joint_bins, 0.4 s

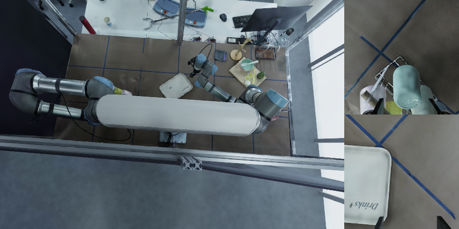R joints 43 -51 89 -92 118 13, 540 -179 121, 0 1 -100, 69 -72 0, 87. L joints 1 -43 -143 -123 -77 47, 184 501 191, 21 12 -97, -65 76 -5, 77. Camera -145 16 1581, 18 1 -98, 6 -100 1

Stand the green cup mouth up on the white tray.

128 128 128 128 128 128 255 128 125 136 122 129 138 223
